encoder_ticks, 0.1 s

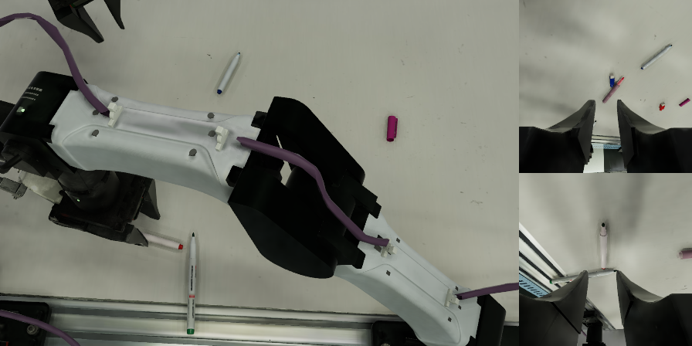R joints 72 138 123 -77 -1 -6, 134 99 56, 0 -1 -100, 97 -22 0, 36. L joints -16 112 107 -72 2 -47, 380 164 163, 22 -9 -97, 48 -86 19, 31. Camera -99 -65 704, 44 2 -90, 5 -100 1
2868,3617,3451,1168,2037,1979,36,1862,3326,3264,1229,2069,1508,31

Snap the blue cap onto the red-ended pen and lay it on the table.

2867,3622,3431,1191,2037,1983,36,1861,3326,3264,1229,2069,1508,30
